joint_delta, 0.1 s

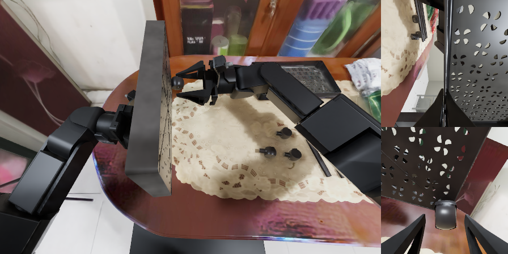R joints -40 19 46 -76 -14 56 -18, 539 55 155, -5 100 -1, 95 5 31, 53. L joints 4 -30 -15 109 120 13 -74, 398 92 152, -12 -99 -2, 0 -2 100, 2. Torso joints 120. Base. Camera 220 25 487, 50 1 -87, 1 -100 -1

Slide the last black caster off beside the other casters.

R500500500500504499497461 L500500500500500500500498 B500500500
